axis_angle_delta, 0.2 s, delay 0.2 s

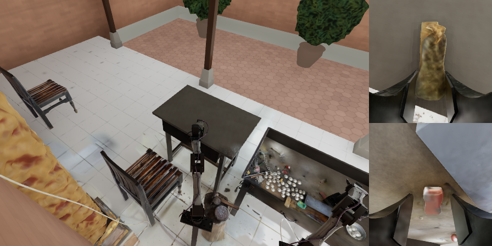R 400 -531 13, 4 5 -100, -60 80 2, 56. L 692 478 63, 92 -2 -39, -3 -100 0, 36. Camera -433 259 1379, 66 21 -72, 30 -95 0

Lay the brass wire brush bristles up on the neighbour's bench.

right gripper: 5.6
left position: -0.1 0.0 -1.0; rotation: -0.39 0.92 0.00 0.8; gripper: 0.0
